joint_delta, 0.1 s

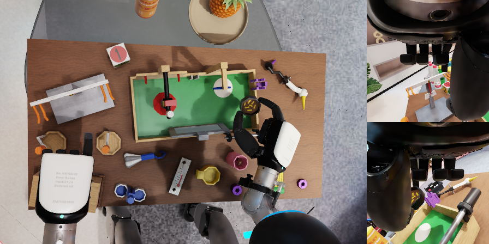R joints -38 -40 33 -40 0 72 -59, 321 -117 278, 70 18 -69, -56 74 -37, 47, tips -30 -65 207, -29 -129 217, -11 -72 124, 12 -75 124, 33 -86 130. L joints 43 61 41 -43 22 8 22, 222 264 371, 40 -7 -91, 90 -15 41, 62, tips 3 63 203, 4 143 210, 10 76 122, 32 81 120, 54 87 122. Camera 314 189 1016, -4 -18 -98, 3 -98 18

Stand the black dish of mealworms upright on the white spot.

R419589501576517559512453t500500500i500499500 L500500500500500500500497t500499500i500500500
